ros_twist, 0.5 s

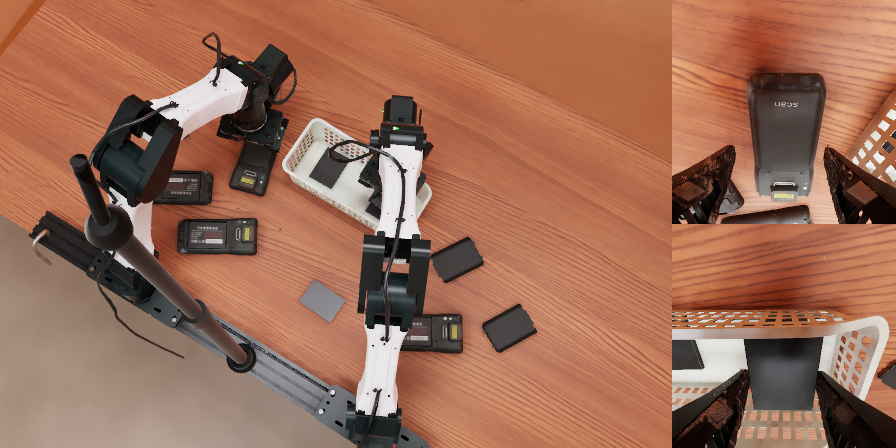R 389 -58 71, 1 1 -100, -3 -100 -1, 51. L 353 219 48, 0 0 -100, 27 -96 0, 75. Camera -54 -205 1394, 24 15 -96, 52 -85 0

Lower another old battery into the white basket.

right_twist: {linear: {x: 0.001, y: 0.000, z: -0.038}, angular: {x: 0.00, y: 0.00, z: 0.00}}
right_gripper: {position: 0.045}
left_twist: {linear: {x: -0.001, y: 0.000, z: 0.000}, angular: {x: 0.01, y: 0.00, z: 0.00}}
left_gripper: {position: 0.076}
